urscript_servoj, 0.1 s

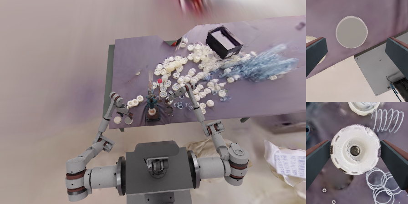R joints 144 -83 -113 -73 31 100 -8, 622 -163 65, 31 21 -93, 53 -85 -2, 65. L joints -119 -91 123 -104 -29 126 -23, 478 205 77, -7 -14 -99, -41 -90 16, 77. Camera -90 12 1296, 50 -2 -87, -8 -100 -2
servoj([2.5197, -1.4467, -1.9681, -1.2726, 0.5364, 1.7418, -0.1330]) # right
rq_move(43) # right
servoj([-2.0831, -1.5925, 2.1487, -1.8153, -0.5130, 2.1941, -0.4074]) # left
rq_move(5) # left

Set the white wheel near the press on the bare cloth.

servoj([2.3346, -1.3808, -1.8948, -1.5612, 0.6496, 1.6583, -0.1617]) # right
rq_move(176) # right
servoj([-2.0968, -1.5899, 1.9499, -1.7742, -0.6894, 2.1950, -0.3411]) # left
rq_move(0) # left
